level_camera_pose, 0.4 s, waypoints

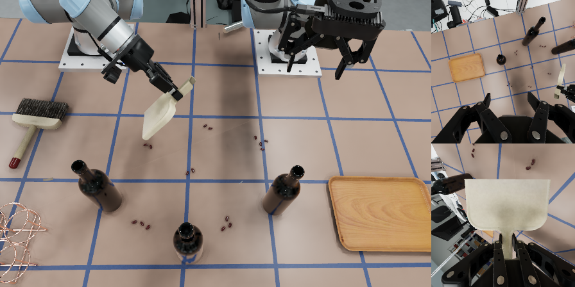R -80 594 488, 67 68 -30, -15 52 84, 26. L 200 387 376, 0 99 -11, -98 3 20, 87. Camera 801, 4 87 49, 100 -4 0
R480648372567568470485552584026 L550597344500599489402503520087

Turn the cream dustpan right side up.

R506640363589541479511525596000
